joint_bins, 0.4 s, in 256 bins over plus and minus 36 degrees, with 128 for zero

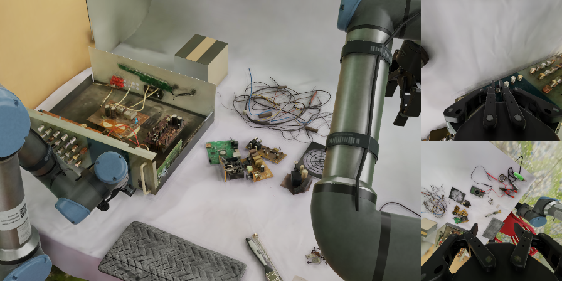R joints -77 -90 -60 -122 100 72, 438 -391 514, -9 15 -98, -87 -50 0, 87. L joints -109 -95 -152 -2 120 -187, 353 288 50, 47 38 -80, 0 90 43, 13. Camera -581 -507 1307, 65 34 -68, 46 -89 0

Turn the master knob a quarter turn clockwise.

128 128 128 128 128 128 254 118 119 133 122 145 123 0
